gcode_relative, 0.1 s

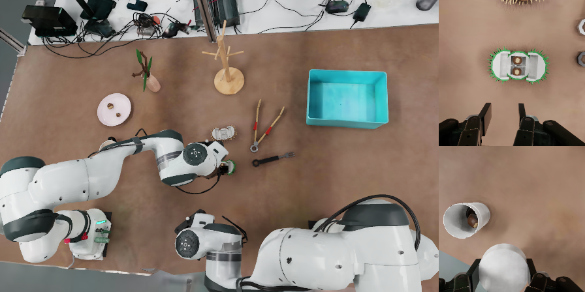R -33 -66 158, -1 -1 -100, 65 -76 0, 60. L 226 -60 143, 2 -2 -100, 8 -100 2, 38. Camera 31 -244 1247, 27 15 -95, 4 -99 -14

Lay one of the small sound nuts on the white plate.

T1 G91 G1 X-1.0 Y12.3 Z-0.9 A0.0 B-0.1 C0.0 S20.2
T2 G91 G1 X8.3 Y-2.5 Z-4.2 A0.1 B0.0 C-0.2 S33.8
